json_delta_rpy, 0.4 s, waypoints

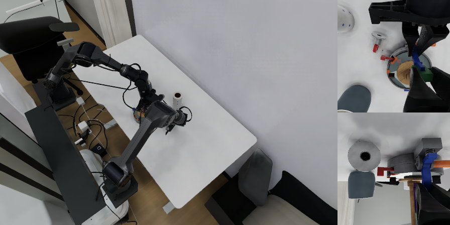R 335 -46 63, -25 79 -56, -95 -31 -1, 9. L 328 -26 129, 3 -8 -100, -95 -33 0, 22. Camera -2 -611 1095, 34 43 -84, 78 -62 0

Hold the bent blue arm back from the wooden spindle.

{"right": {"position": {"x": 0.0, "y": 0.0, "z": 0.1}, "rotation": {"roll": 0.0, "pitch": 0.0, "yaw": -0.1}, "grip": 0.00}, "left": {"position": {"x": -1.4, "y": 1.3, "z": -2.1}, "grip": 0.33}}
